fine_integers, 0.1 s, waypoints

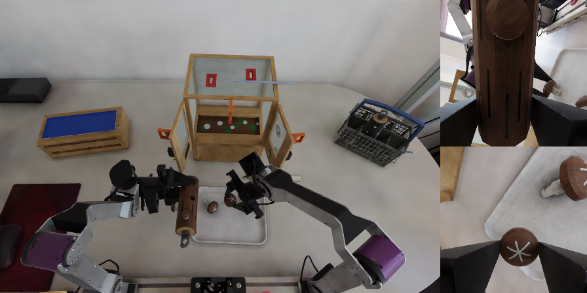R 265 -46 83, 7 48 -88, -74 -56 -36, 46. L 265 71 198, -1 -100 0, -26 0 -96, 51. Camera 5 1 848, 52 -1 -85, -1 -100 1
26464,-4581,8324,-24096,11051,1957,4593,26473,7106,19781,2731,-20798,20723,5136

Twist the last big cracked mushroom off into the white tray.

26444,-5020,6423,-24245,11149,2210,4193,26506,7089,19817,2788,-20793,20717,1027
